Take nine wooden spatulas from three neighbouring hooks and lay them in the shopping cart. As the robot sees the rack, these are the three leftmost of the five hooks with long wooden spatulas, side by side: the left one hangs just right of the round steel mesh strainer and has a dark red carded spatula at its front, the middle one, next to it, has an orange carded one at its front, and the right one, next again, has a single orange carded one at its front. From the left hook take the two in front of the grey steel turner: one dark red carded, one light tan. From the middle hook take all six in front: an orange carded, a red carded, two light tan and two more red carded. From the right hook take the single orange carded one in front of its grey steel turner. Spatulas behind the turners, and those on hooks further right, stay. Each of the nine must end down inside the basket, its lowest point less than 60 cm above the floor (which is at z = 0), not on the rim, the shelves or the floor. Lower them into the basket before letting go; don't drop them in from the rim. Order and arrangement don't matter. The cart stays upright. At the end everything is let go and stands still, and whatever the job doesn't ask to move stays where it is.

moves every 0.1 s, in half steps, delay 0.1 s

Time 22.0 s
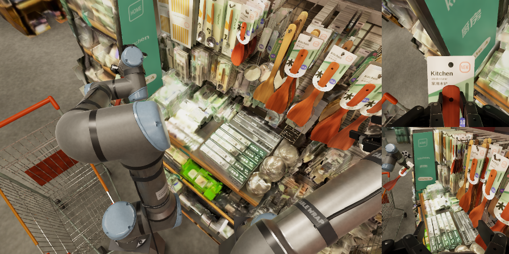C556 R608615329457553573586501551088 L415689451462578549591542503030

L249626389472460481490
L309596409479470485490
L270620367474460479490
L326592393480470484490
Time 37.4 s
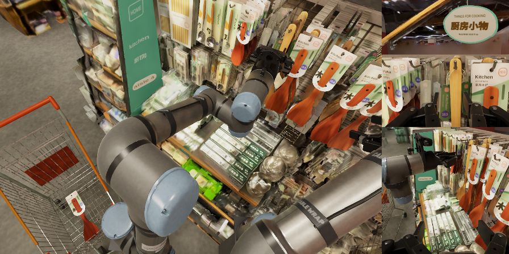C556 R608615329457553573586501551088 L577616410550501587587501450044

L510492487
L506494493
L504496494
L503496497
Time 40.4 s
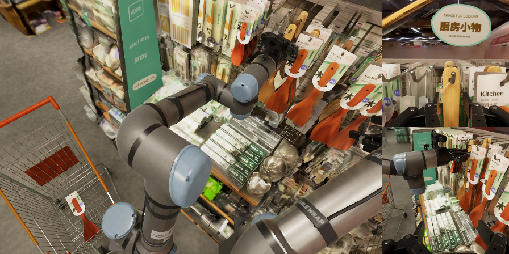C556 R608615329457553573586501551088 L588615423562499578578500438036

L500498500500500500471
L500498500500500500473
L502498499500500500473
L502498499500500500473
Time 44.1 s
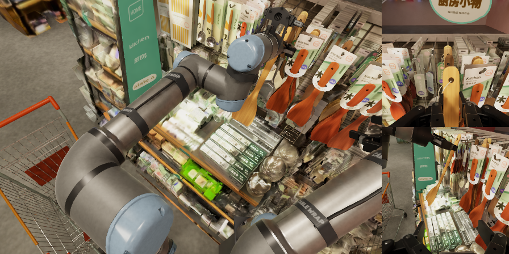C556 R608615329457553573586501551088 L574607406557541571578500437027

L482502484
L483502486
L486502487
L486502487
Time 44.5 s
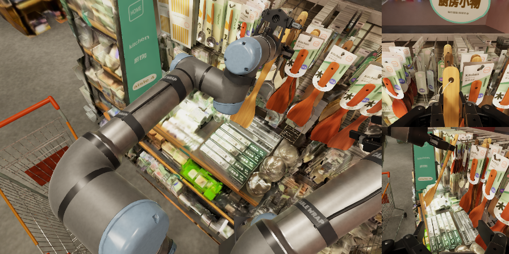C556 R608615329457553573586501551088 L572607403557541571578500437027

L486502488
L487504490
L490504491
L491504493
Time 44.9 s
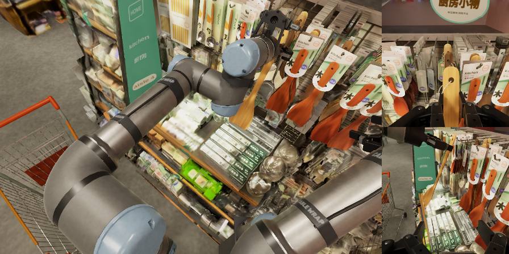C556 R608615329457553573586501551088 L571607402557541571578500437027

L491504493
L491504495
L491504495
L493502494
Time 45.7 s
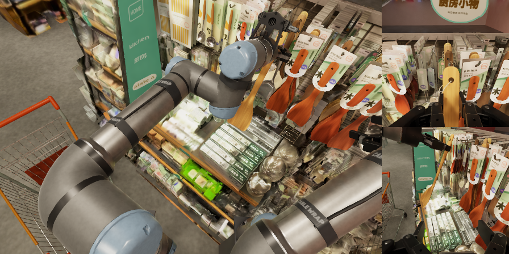C556 R608615329457553573586501551088 L569607400557541571578500437027

L493504494
L491504495
L491504495
L494504496
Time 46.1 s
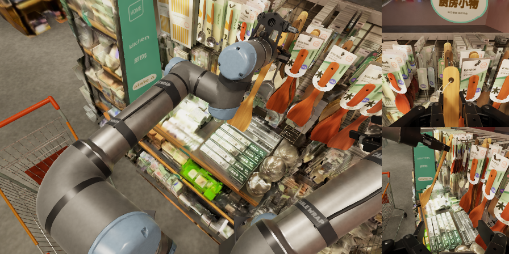C556 R608615329457553573586501551088 L569607399557541571578500437027

L495504498
L496504500
L498504501
L498504501
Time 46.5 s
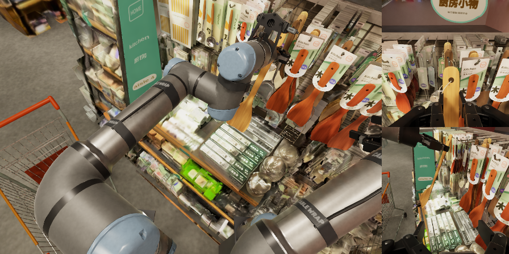C556 R608615329457553573586501551088 L568607399557541571578500437027

L499502503
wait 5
L495506509500498500490
L477520532499494503490
L448542566497488508490
L407572609492480512490
L362604650488470518490
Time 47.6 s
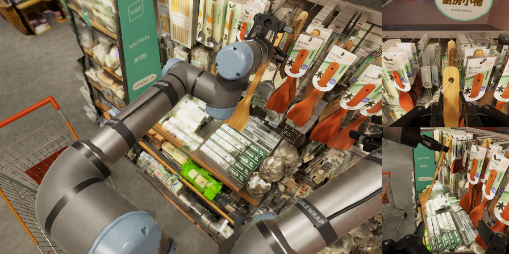C556 R608615329457553573586501551088 L566609402555542572579501439027

L309636685482462523490
L338614651484468518490
L294636666480462519490
L344602618485472515490
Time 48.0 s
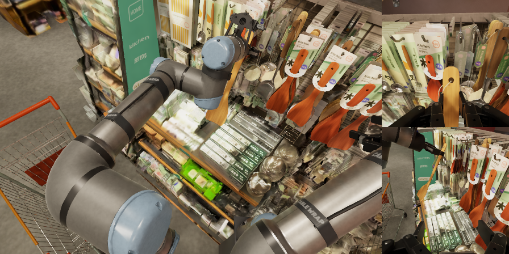C556 R608615329457553573586501551088 L547623421542550576586504450027

L287630638479464518490
L332600602484472513490
L262636621477462516490
L312606589481470512490
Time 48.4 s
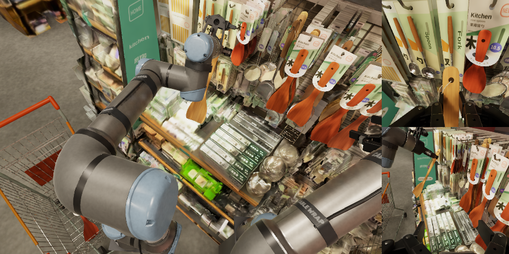C556 R608615329457553573586501551088 L525636437528558577592507461027

L237644601474460515490
L292614573479470511490
L212650575471458514490
L275618552478468509490
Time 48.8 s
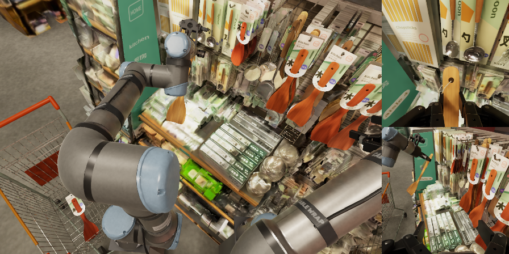C556 R608615329457553573586501551088 L498651449513566574596509474027

L196654542470458511490
L263620525475468508490
L187656505466458508490
L259622496474466505490
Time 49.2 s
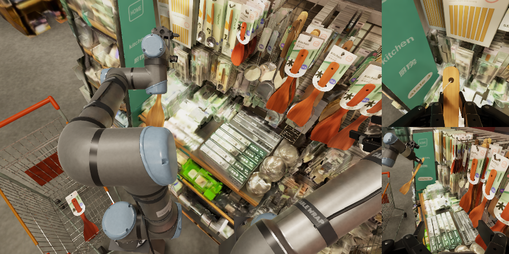C556 R608615329457553573586501551088 L466667455499574567599512489027

L320590492479474502490
L259620465474466500490
L313594469478474500490
L225640430469462498490
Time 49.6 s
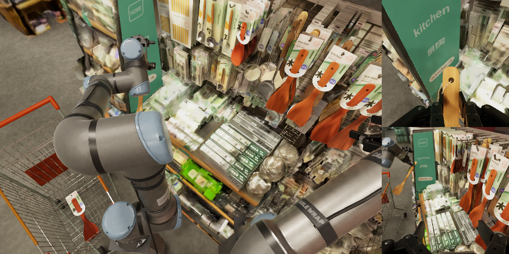C556 R608615329457553573586501551088 L438681454490581558599512501027

L282612438475470498490
L221646395467458494490
L286612411474468496490
L240642363468458492490
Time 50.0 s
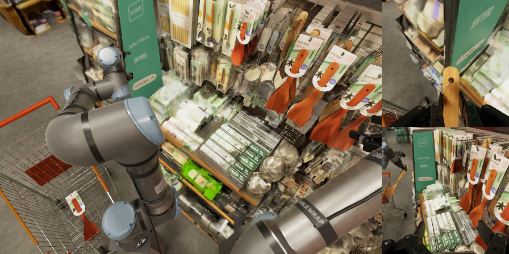C556 R608615329457553573586501551088 L409695447483587546598512514027

L303608388475468493490
L266634339469460489490
L326602372476470490490
L299626323472462486490
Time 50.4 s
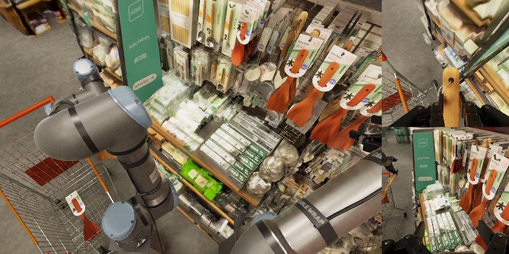C556 R608615329457553573586501551088 L381710432479592533596512527027

L352596361479472487490
L332616315475464482490
L377588354481472486490
L365604314479466481490
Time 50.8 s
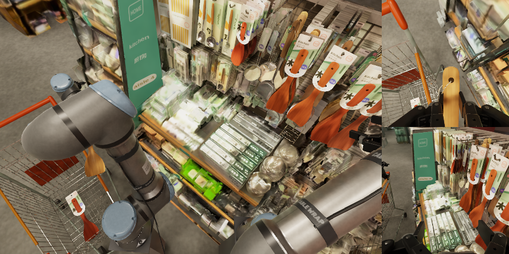C556 R608615329457553573586501551088 L360723413481596521592510539027

L367614285477462477490
L395592321483468481490
L403596302482466479490
L419594300484466477490
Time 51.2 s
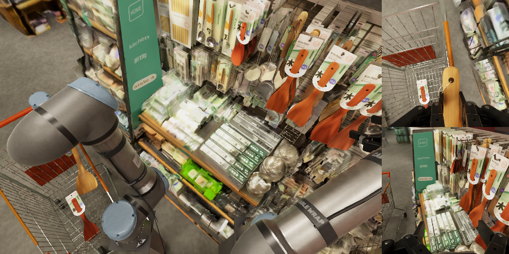C556 R608615329457553573586501551088 L344735391486599510586507551027

L429592298485466476490
L445584310488470477490
L462570338490474481490
L478552381494480485490
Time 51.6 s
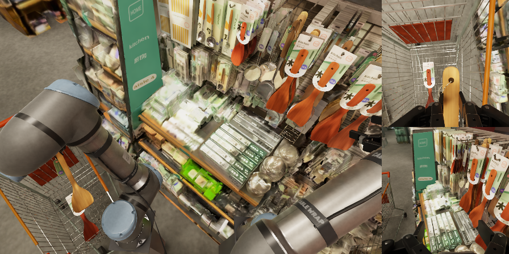C556 R608615329457553573586501551088 L335746368495600503579502562027

L487534423495488489490
L494520455497492493490
L499512477
L500506489
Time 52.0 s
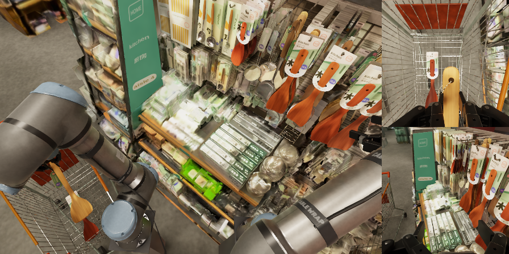C556 R608615329457553573586501551088 L333750357500600501574500567027

L500504496
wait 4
L496506502
L483526507
L465558515499502498490
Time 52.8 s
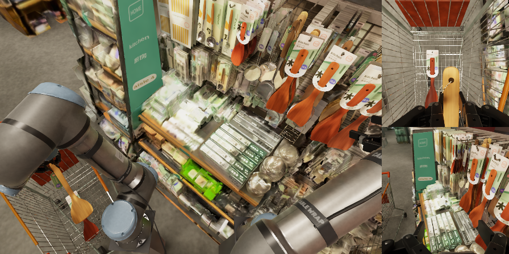C556 R608615329457553573586501551088 L333752356501600500574499567027

L447600523
L431646532498502494490
L422694537499502492490
L424738541499500492490
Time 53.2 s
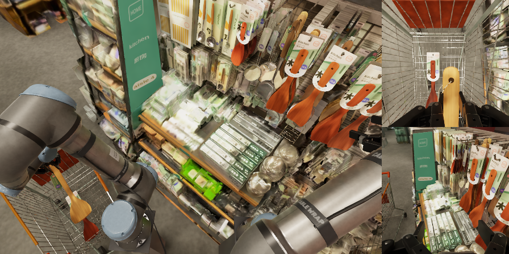C556 R608615329457553573586501551088 L327762358502600499574499567027

L443696531499500492490
L456724530499500492490
L472752525499500492490
L482704519498500494490
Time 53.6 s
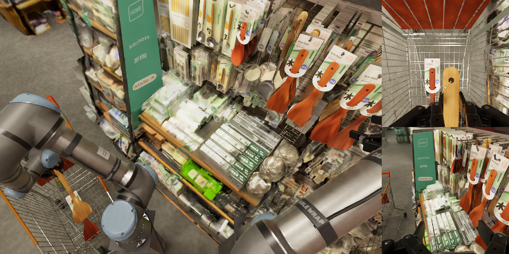C556 R608615329457553573586501551088 L319788362506600499574497567027

L495736515497500493490
L513756510497500493490
L516706506498500494490
L530724500499502494490
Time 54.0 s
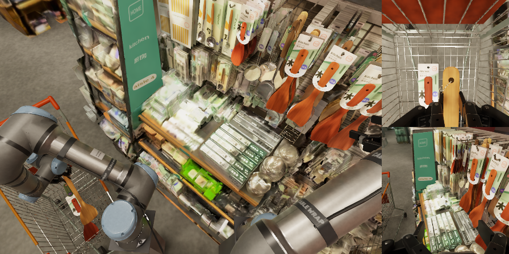C556 R608615329457553573586501551088 L317816363509600497574495568027

L544724496499502494490
L555724492499502494490
L557704491499502494490
L551658491
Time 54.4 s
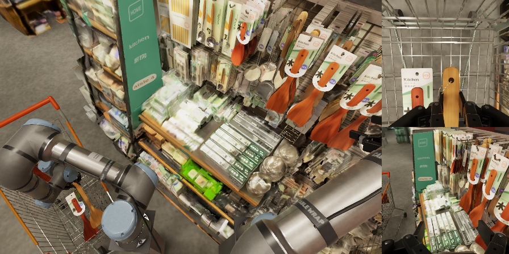C556 R608615329457553573586501551088 L320839363511599497574494567027

L536606493
L523562497
L513532499
L507514501
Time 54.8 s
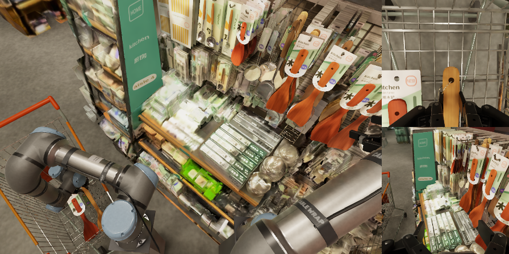C556 R608615329457553573586501551088 L326858362513599497574493567027

L503506503
L503502503
hold
hold
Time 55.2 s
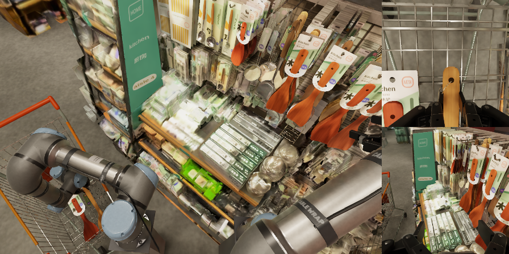C556 R608615329457553573586501551088 L327859362513599497574493567027

hold
hold
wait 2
L497498499498498501516
L496498500498498501516
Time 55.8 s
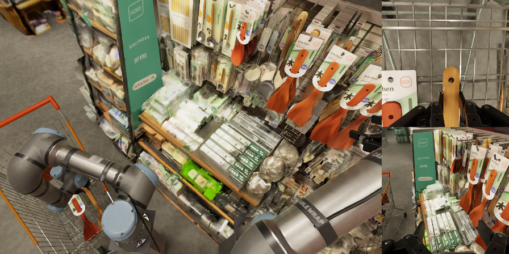C556 R608615329457553573586501551088 L327859362513599497574493567027

L497500499498498501516
L498500501500500500516
L498500501500500500512
hold
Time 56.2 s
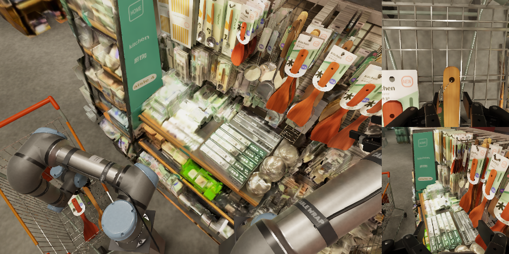C556 R608615329457553573586501551088 L327859362513599496573493567044

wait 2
L498492501
L490466502
L477424503501500502500
L468374501502500504500
L461324499502500506500
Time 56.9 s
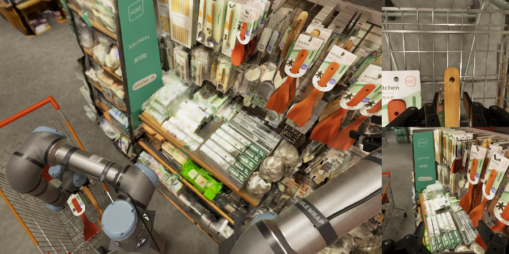C556 R608615329457553573586501551088 L325855362513599496574493567043

L460278493503500507500
L469242487504500509500
L479292487503500507500
L494274481503500507500
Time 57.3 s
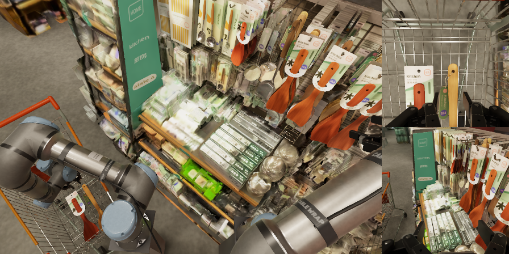C556 R608615329457553573586501551088 L320831362510600498574495567043

L511262474504500509500
L529238466504500509500
L531290470503500507500
L547288463503500507500
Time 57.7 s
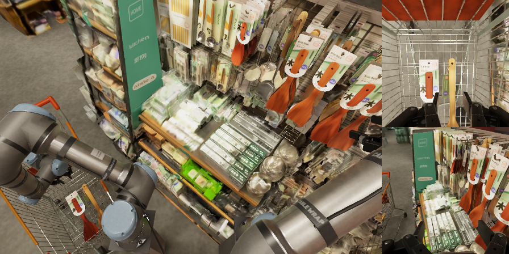C556 R608615329457553573586501551088 L320802360506600499574496567043

L564292457504500509500
L584290451504500509500
L597298448504500509500
L604320447504500509500
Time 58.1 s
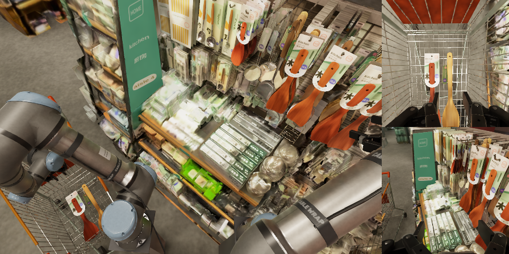C556 R608615329457553573586501551088 L327777355502600501575498567043

L599350451503500507500
L587384459503498507500
L567418469
L545450479
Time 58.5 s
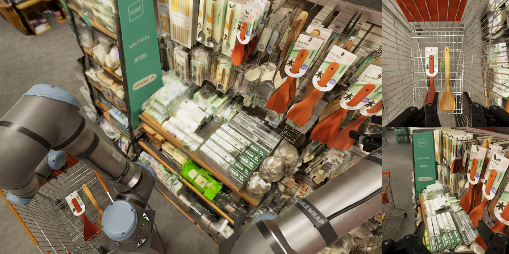C556 R608615329457553573586501551088 L338757350499600502575500567043

L528474488
L515488494
L509496496
L505498496
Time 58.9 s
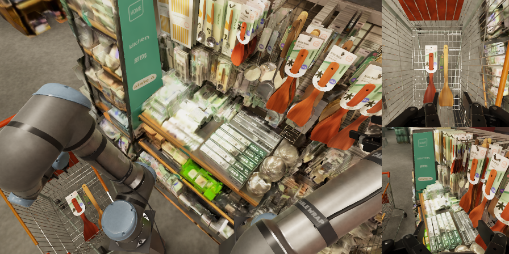C556 R608615329457553573586501551088 L342752348497600503574500567043

L503500497
hold
hold
hold
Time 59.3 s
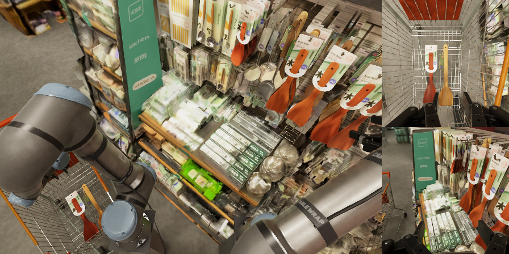C556 R608615329457553573586501551088 L343752348497600503574500567043

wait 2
L499500507500502500500
L499494522502506504500
L501488548503510507500
L502478582504516514500
L507466619506522519500
L518454655510528524500
L534440692513534529500
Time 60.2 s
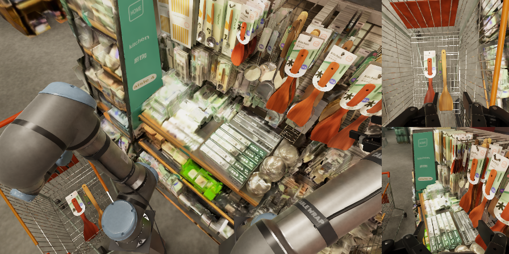C556 R608615329457553573586501551088 L343751354494600504577502564043

L556426728518540532500
L550438685515532526500
L576426709518536527500
L607414731523542529500
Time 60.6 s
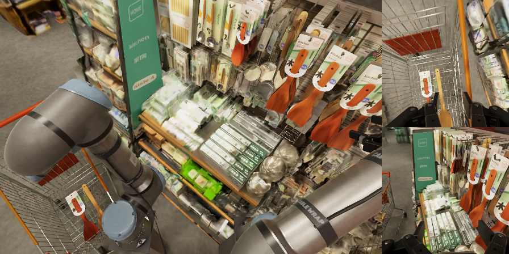C556 R608615329457553573586501551088 L348743379483598512585509551043

L593428689521534524500
L632410718526540526500
L606430662521530519500
L655410695528538521500
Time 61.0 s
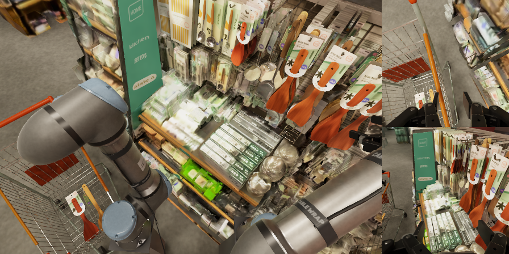C556 R608615329457553573586501551088 L360734404475594524591514539043

L624428647522528517500
L682404683531538517500
L646424640525530513500
L714396670533540516500
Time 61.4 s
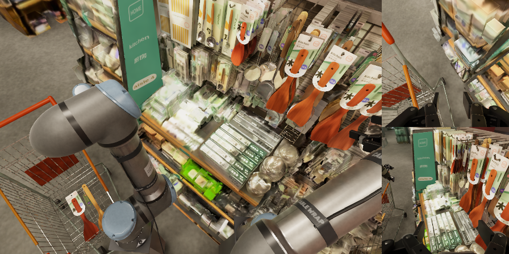C556 R608615329457553573586501551088 L376724424472589537594518528043

L672418629526530511500
L744390650535540511500
L696412612527532508500
L773382625538542508500
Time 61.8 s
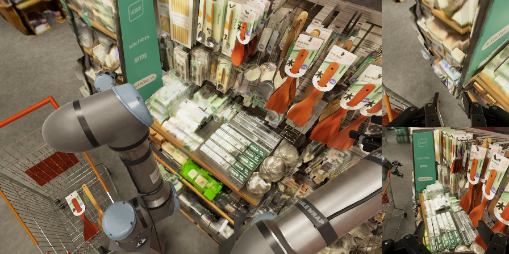C556 R608615329457553573586501551088 L399714442474582551597520516043

L716408593530532505500
L795378596540542502500
L731404569531534502500
L811374561539544499500
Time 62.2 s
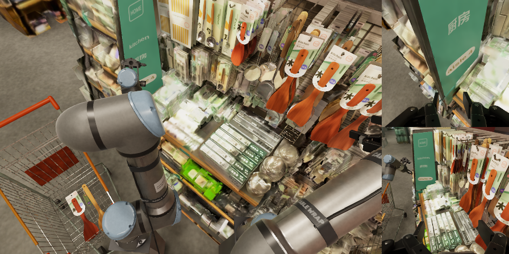C556 R608615329457553573586501551088 L428702455482573565598521504043

L743402540530534498500
L820372523538544492500
L749398509530534494500
L688424503522526495500
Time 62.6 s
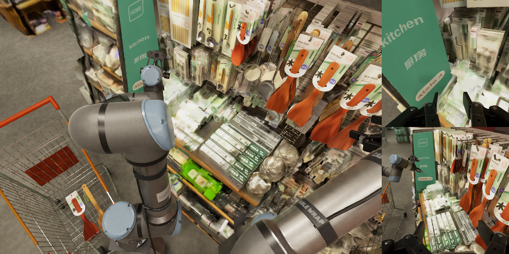C556 R608615329457553573586501551088 L461689461494563577598520491043

L750398481528534490500
L696420480523526492500
L789382449533540486500
L730404454526532489500
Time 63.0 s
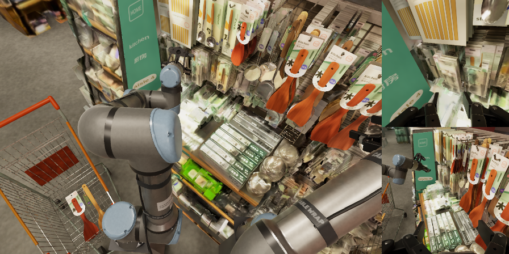C556 R608615329457553573586501551088 L488678460506555583596519481043

L798374414532542482500
L731402426524532485500
L785376383530542479500
L717404403523532484500
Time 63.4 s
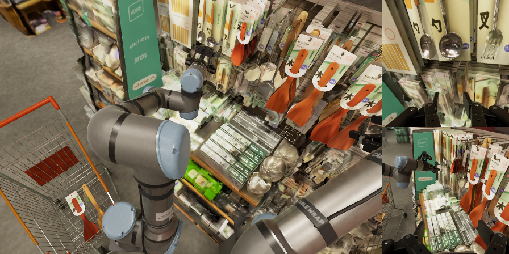C556 R608615329457553573586501551088 L520665452522544587594516468043

L762380360527540477500
L698408388521532482500
L736386343523540477500
L677412375518530481500
